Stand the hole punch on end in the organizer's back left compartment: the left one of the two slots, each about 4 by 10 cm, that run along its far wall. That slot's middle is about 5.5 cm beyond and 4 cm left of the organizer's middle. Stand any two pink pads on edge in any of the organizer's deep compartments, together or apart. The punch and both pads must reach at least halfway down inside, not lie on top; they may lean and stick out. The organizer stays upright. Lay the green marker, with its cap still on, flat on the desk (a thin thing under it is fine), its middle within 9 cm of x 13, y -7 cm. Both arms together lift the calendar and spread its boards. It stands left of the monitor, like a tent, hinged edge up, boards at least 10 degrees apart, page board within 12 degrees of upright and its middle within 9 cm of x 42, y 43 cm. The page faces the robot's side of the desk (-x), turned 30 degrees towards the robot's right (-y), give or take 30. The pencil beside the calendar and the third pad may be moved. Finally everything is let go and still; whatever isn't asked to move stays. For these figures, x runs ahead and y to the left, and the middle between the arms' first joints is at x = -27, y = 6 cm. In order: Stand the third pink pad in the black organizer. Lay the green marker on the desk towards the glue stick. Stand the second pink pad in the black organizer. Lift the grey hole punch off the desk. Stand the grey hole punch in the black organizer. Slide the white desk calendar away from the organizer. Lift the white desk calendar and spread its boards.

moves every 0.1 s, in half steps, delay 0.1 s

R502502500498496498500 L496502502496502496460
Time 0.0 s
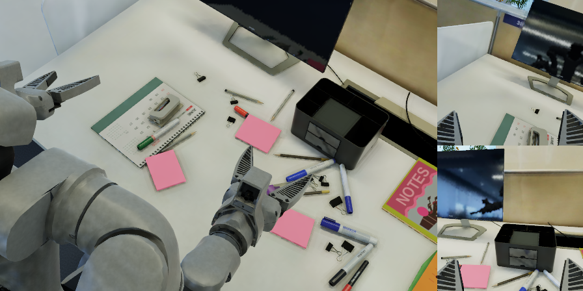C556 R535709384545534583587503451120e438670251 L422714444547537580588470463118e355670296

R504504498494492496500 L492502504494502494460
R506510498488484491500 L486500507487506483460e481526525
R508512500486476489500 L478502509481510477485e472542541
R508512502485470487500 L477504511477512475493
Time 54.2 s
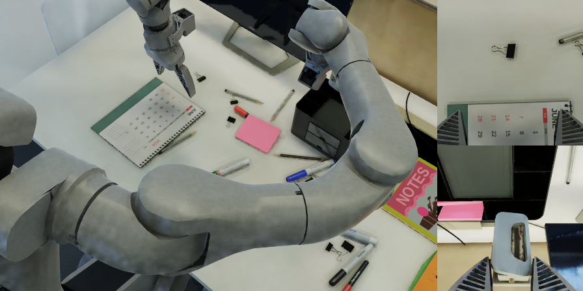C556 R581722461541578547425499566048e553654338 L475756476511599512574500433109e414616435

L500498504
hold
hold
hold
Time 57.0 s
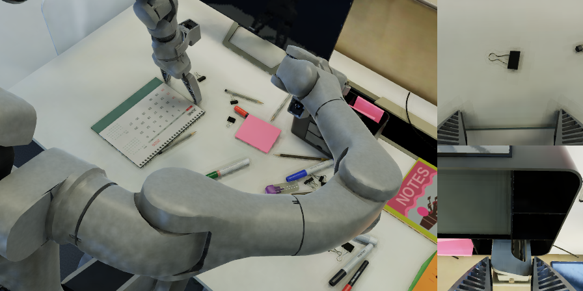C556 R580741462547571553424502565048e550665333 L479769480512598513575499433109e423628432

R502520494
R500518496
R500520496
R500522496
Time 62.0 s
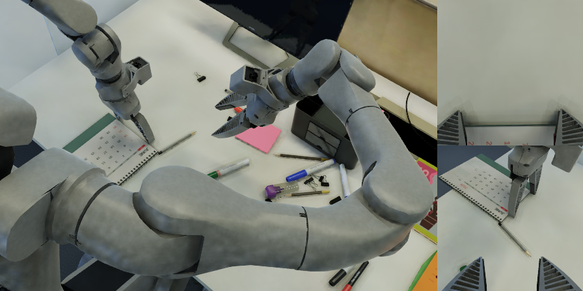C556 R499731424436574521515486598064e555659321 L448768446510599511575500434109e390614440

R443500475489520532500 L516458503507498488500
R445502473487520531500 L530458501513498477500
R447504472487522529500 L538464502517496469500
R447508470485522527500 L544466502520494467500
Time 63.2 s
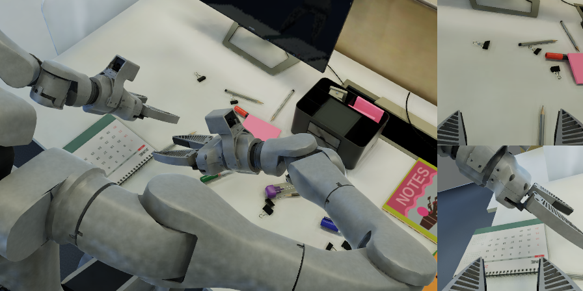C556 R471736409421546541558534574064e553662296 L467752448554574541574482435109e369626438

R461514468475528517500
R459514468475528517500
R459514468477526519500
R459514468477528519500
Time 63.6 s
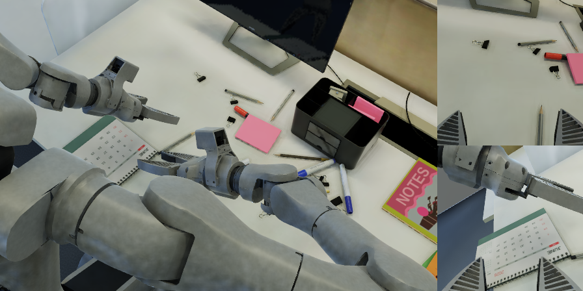C556 R463740403425544549566553554064e551661289 L467752448554574540574482435109e369626438

R459512472477528517500
R457510472477528517500
R459510472477528519500
R459510470477528519500
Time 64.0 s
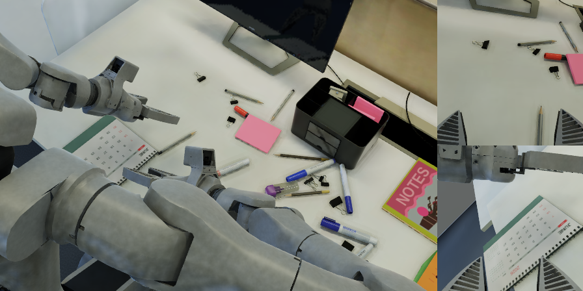C556 R455743397430544556567567531064e549661283 L467751448554574540574482435109e369626438

R459512472477528519500
R459512472477528519500
R459512472477528519500
R459510472477528519500
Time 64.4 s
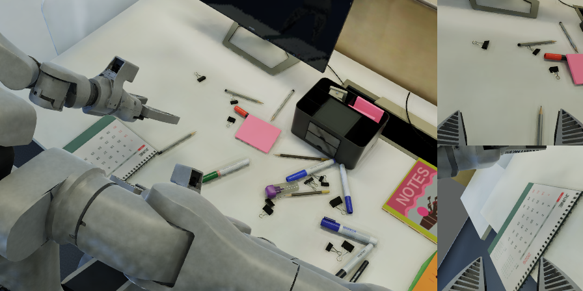C556 R448747391436546562562578506064e546662278 L467751448554574541574482435109e369626438

R457510472477530519500
R457512472477530519500
R457512472477528519500
R457512472475528519500
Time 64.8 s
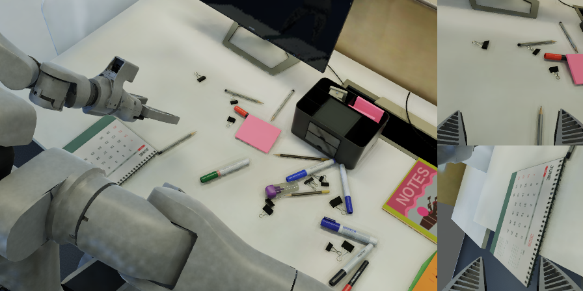C556 R440750385443549566552584482064e543667275 L467751448554574541574482435109e369626438

R461520478479524517500e473540485
R465528482483522515500e471544487
R477540487488514509500
R486538495494506504500
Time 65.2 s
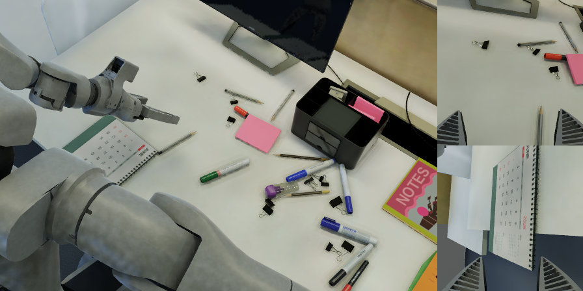C556 R434755381448552568540585466064e539673274 L467751448554574541574482435109e369626438

R496532504
R498526506
R500520506498502502500
R502514506
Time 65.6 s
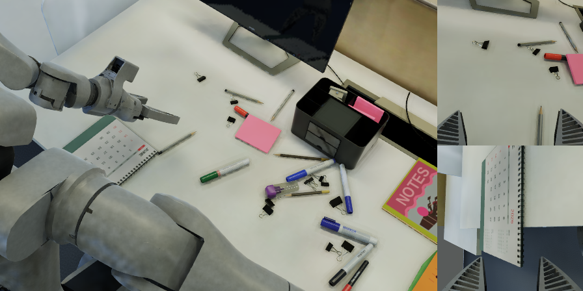C556 R433761381448553567540585465064e537677275 L467751448554574541574482435109e369626438

R502512508
R504512508
R504510508
R506510510
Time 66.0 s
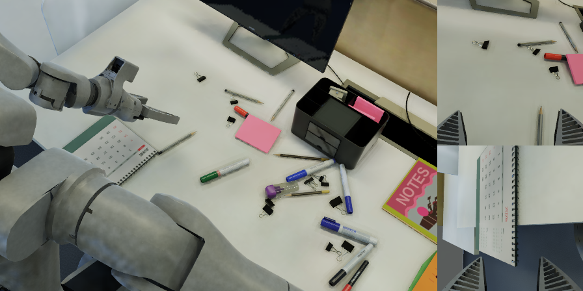C556 R432763381448553567540585464064e537678276 L467751448554574541574482435109e369626438

R506510510
R506506510
R504502508
R506500508
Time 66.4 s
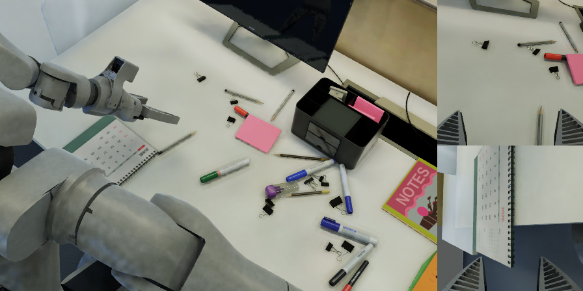C556 R432764381448553567540585464064e536679276 L467751448554574541574482435109e369626438

R506500508
R506498508
R506498508
R504500506
R504500504
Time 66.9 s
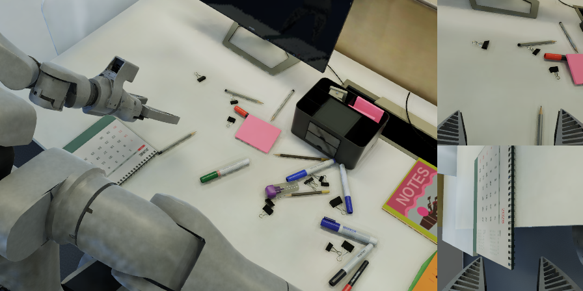C556 R432764382448553568539585464064e536679276 L467751448554574541574482435109e368627438

hold
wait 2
Le476516493
Le453532486
L488510495e441544479
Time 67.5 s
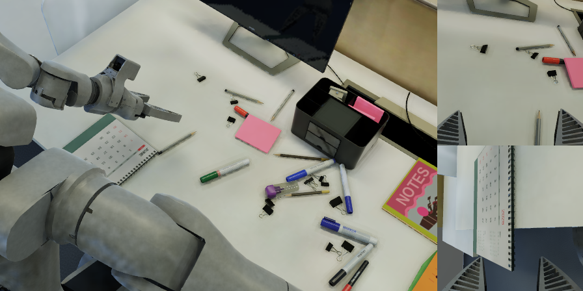C556 R433764382448552568539585464064e536679276 L468750449555573541573482434109e365629437

L488510495e441548475
L492506502e439554469
L488508503e436558463
L478512503e434562459
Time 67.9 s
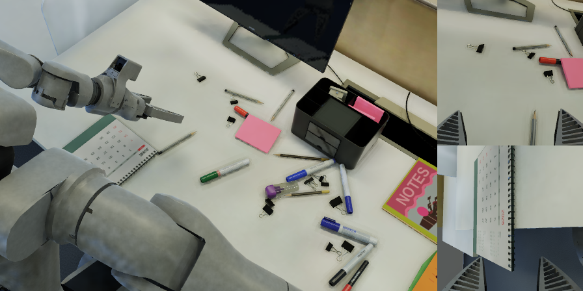C556 R433764382448552568539585464064e536679276 L470750447556573540573480435109e357636434

L478510507e434562453
L485496517e432570445
L485494521506500504500e425582432
L479496525506498504500e418596418
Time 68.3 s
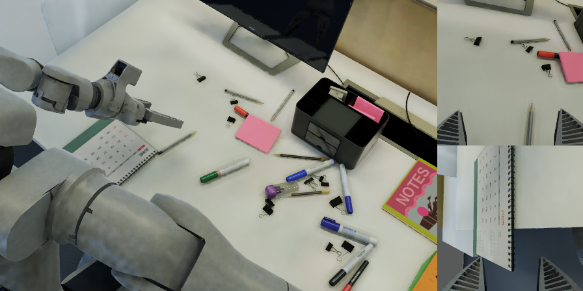C556 R433764382448552568539585464064e536679276 L470752445556574538573479435109e353642431

L475496527506498504500e410610404
L469496531508498506500e405624389
L464498532508498506500e402640375
L460498534508496506500e402640373
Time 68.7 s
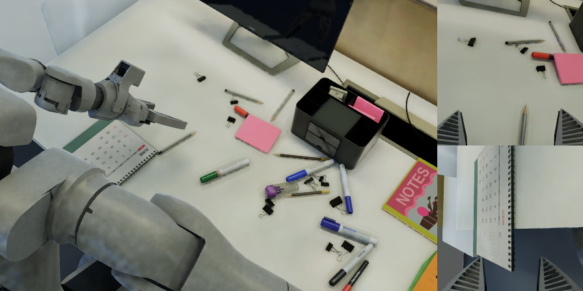C556 R433764382448552568539585464064e536679276 L473752444557573537572478434109e352646430

L456498536508496508500e406634375
L452498538508496508500e407626380
L448500540508496508500e411618384
L446500540508496510500e415610388
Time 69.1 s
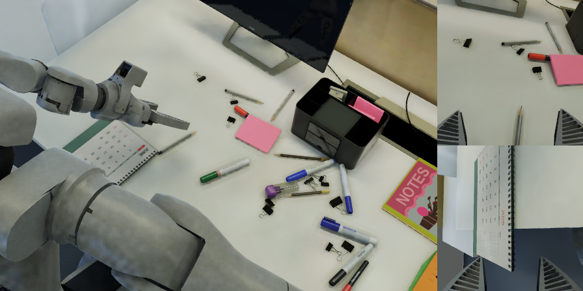C556 R433764382448552568539585464064e536679276 L474751443558573537571477434109e350650428

L442500543508496510500e417602392
L438502545510494510500e421594396
L436502547510494510500e423588400
L432502549510494510500e426580404
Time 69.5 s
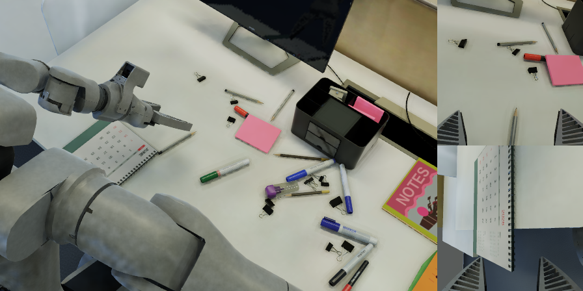C556 R433764382448552568539585464064e536679276 L476751442559573536570476433109e349654425

L428502551509492512500e428570409
L423504553509492512500e430562413
L421504554509492512500e434554419
L419504556509492512500e437546425
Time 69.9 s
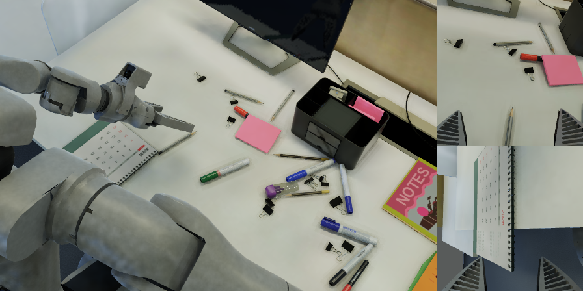C556 R433764382448552568539585464064e536679276 L477751441559572535570475433109e347658422

L419506556509492512500e439536431
L430510541506492510500e451534440
L436512533506494510500e460524452
L445512527506496510500
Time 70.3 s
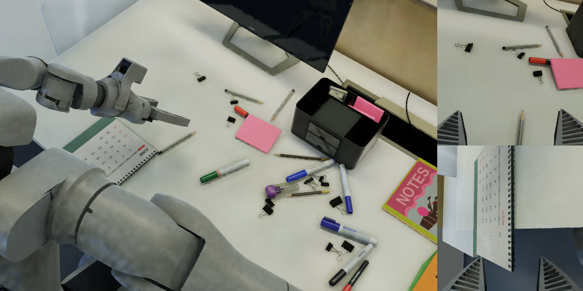C556 R433764382448552568539585464064e536679276 L473750446557572538572478434109e343662418

L453514520506498510500
L465500530508498508500
L466494536510498506500
L466492536508498506500
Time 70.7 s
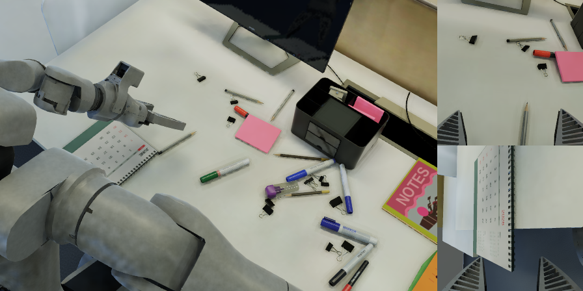C556 R433764382448552568539585464064e536679276 L471752444556574537573478435109e342664415

L466492536508498506500
L479488531508498502500
L487488525506498500500
L495490516
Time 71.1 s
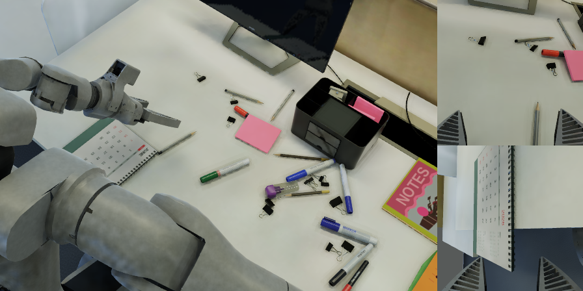C556 R433764382448552568539585464064e536679276 L467753447554574540573482435109e340663414

L500490510
L500494506
L500496504
hold
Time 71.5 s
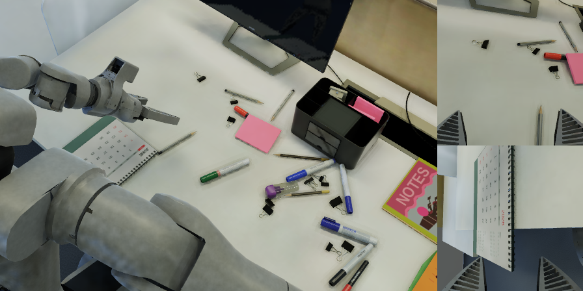C556 R433764382448552568539585464064e536679276 L467752448554574541574482435109e340663414

hold
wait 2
R496504508500500500467 L490490506504500500511
R491508516500500500467 L479480511510502502511
R487512521500500500484 L463466522518504503507
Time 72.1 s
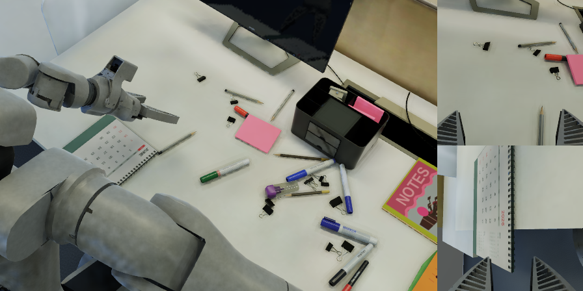C556 R432765384448552568539585464026e536681277 L465750449554573542573484434117e338659413

R483514523500500500505 L451458528522504503500
R483512523 L445460525522504503500
R485512521 L439466519518504501500
R485514519 L431470517514504499500e459422444
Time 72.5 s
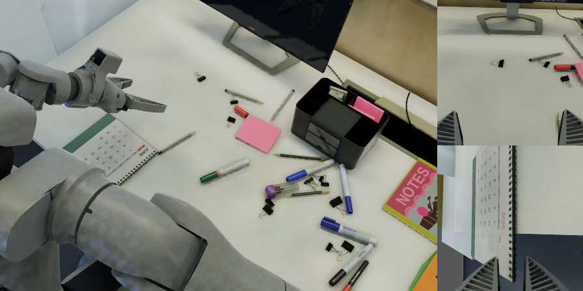C556 R429768388448552568539585464030e534685281 L457738456556565552571495430118e332648410

R483514519 L422490500510504500500
R487510515 L403510483504504498500e403544347
R491508514 L379514480502504496500e387558311
R494508510 L340524491500498496500e384542288
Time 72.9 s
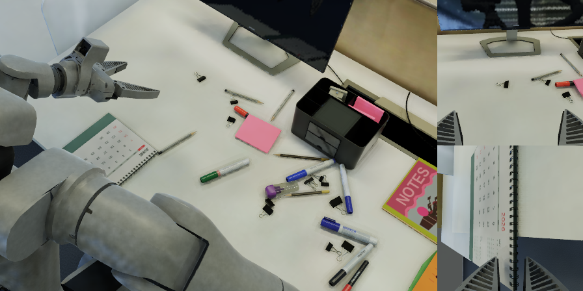C556 R427770391448552568539585464030e532689283 L456730457564556553566496425118e324644398

R496504506 L342540499496492502500e412518330
R498502504 L368552494494490508500e445498385
L407540482492494502500
L430502491498502492500
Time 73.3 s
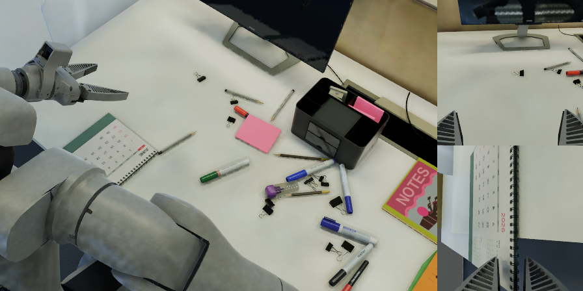C556 R426770392448552568539585465030e531690284 L435733456563556554567496426118e312647375

L416500498500500490500
L438506497498498494500
L440502499498498492500
L432492501502500490500
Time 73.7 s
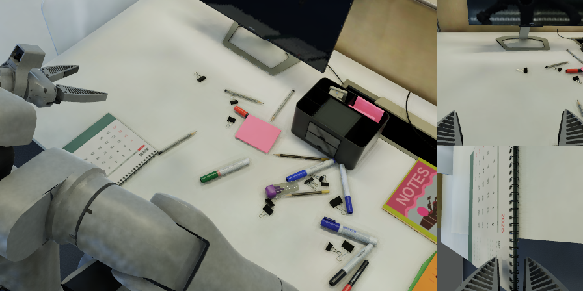C556 R426770392448552568539585464030e531690284 L424732456567552553565492424118e309645362

L416494502502500490500
L440498501500498492500
L442496501500498492500
L442492501502500492500
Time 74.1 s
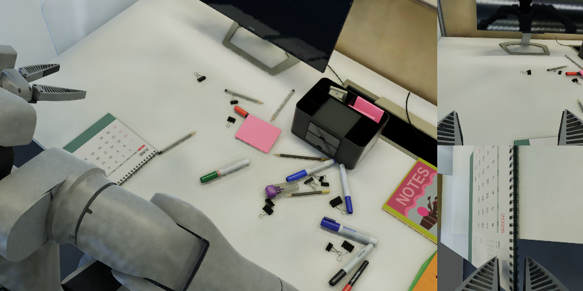C556 R426771392448552568539585464030e531690284 L412730455571547552564488424118e308642353

L438494503502500494500
L450496502502500494500
L460496502
L466496502502500496500
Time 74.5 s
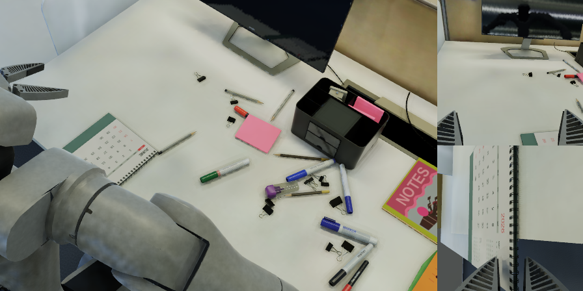C556 R426771392448552568539585464030e531690284 L402729455573543552563487423118e308641349

L472496503
L476498505502498496500
L482496503
L486498501
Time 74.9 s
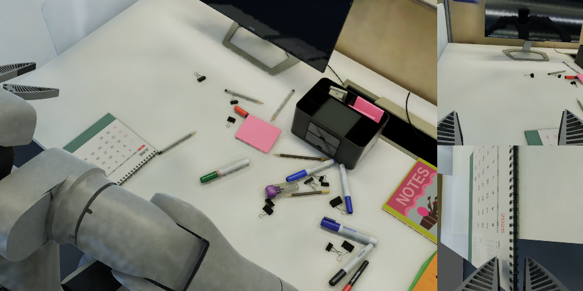C556 R426771392448552568539585464030e531690284 L398729455574541552562486423118e308641347

L488496503
L486496503500500498500
L486498501
L488496503
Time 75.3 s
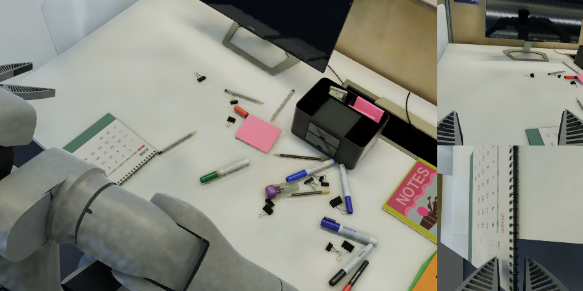C556 R426771392448552568539585464030e531690284 L396729455575541552562486422118e308641346

L492496506
L496496504
L498498502
L498496502
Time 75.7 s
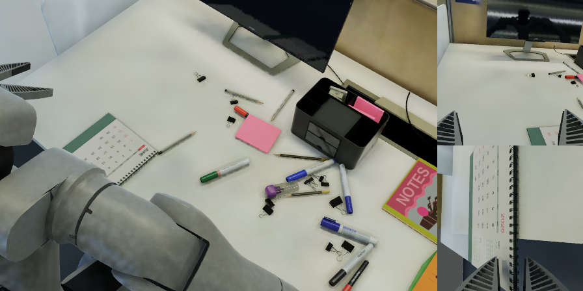C556 R426771392448552568539585464030e531690284 L395729455575541552562486423118e308641346

L498496502
hold
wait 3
R500500500500500500471
R500500500500500500471
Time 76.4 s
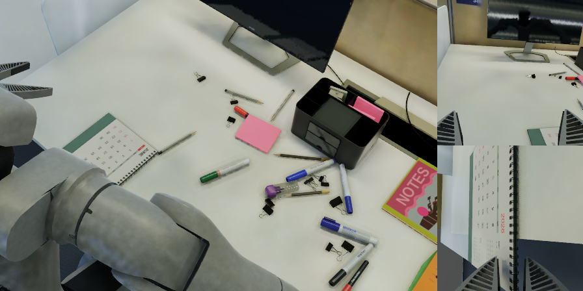C556 R426771392448552568539585464013e531690284 L395728456575541552562485423118e308641346

R500500500500500500489
R500500498500500500489
R500500498500500500489
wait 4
R500490500
R500478500
R496452502
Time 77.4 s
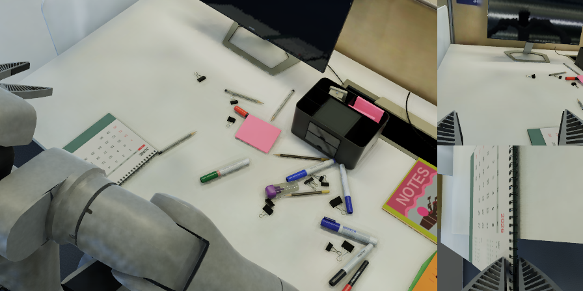C556 R426769392449553568539585464013e532689284 L395728456575541552562485423118e308641346

R492432506
R492446506
R488446509502500500491
R483436513502500500492
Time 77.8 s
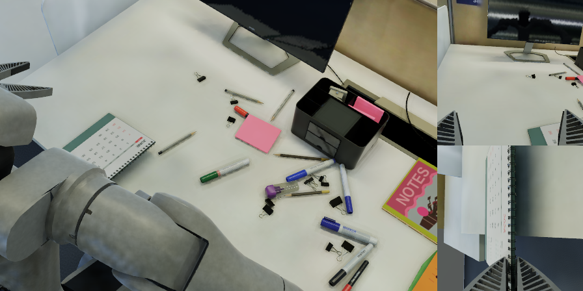C556 R426759392449553568540584463009e533688284 L395728456575541552562485423118e308641346

R477424517502500502493
R483430529500490498494e507504524
R488432541498480496495e520502551
R496444542496470494500
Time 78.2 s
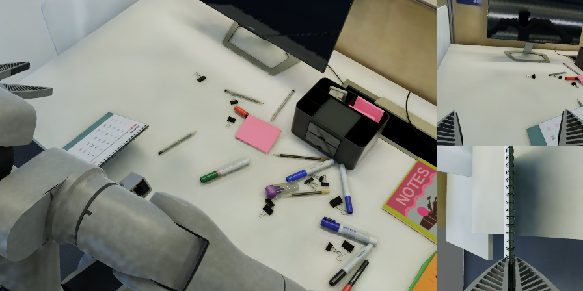C556 R423746397446555564542583464005e536687290 L395728456575541552562485423118e308641346

R506454544496464490500
R514454551499462486500
R514456551499462486497
R510456547501464486497
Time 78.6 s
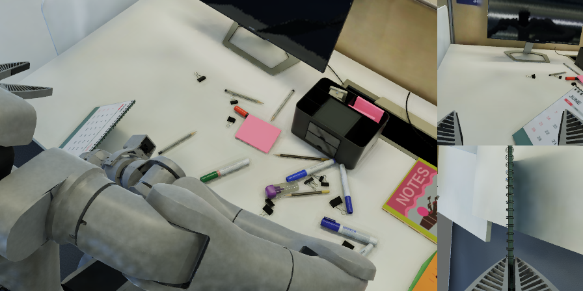C556 R424740404437563545556578471005e542683308 L395728456575541552562485423118e308641346

R510458545501464484497
R508460540501462484497
R508460540501462484497
R506464538501464484497e487460612
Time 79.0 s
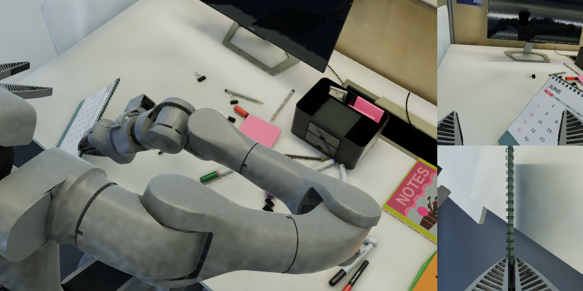C556 R427734411435571527570570485005e544676330 L395728456575541552562485423118e308641346

R504464536503464484497e481456609
R501468528503462484497
R503470524503462484497
R503474516503462482497
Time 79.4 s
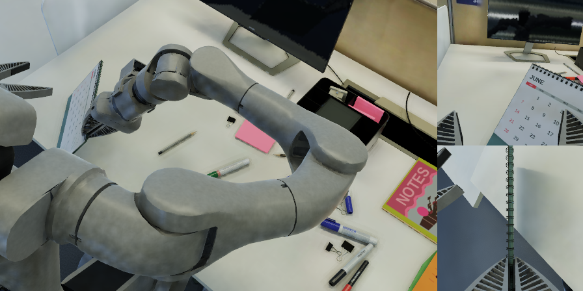C556 R429729417438578512579562503005e540667350 L395728456575541552562485423118e308641346

R503476512505464482497
R502476508505464484497e462426578
R504478506505464484497e457424574
R506472510507464482497
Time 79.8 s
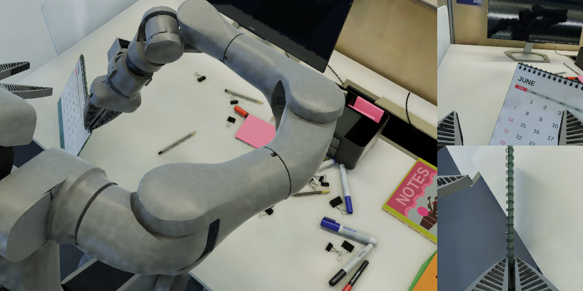C556 R430725419446584501582552524005e532656365 L395728456575541552562485423118e308641346

R506478508507464482497
R508484504509462482497
R508484504509464482497
R504480504511464484497e446450538
